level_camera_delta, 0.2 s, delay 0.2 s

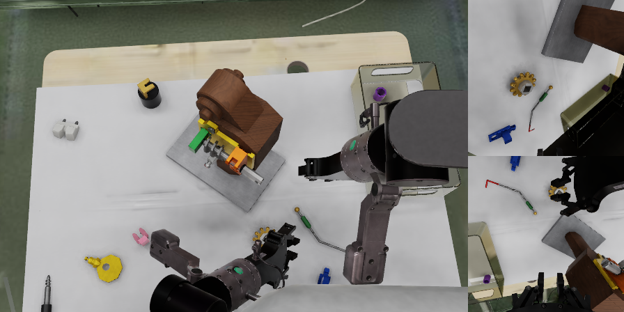R 129 712 213, -19 97 16, -98 -19 -1, 17. L 91 830 123, 56 73 40, 12 -55 83, 19. Camera 964, 0 95 32, 100 0 0

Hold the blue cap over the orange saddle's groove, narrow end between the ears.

R501499501501500500501 L520515491470510507499
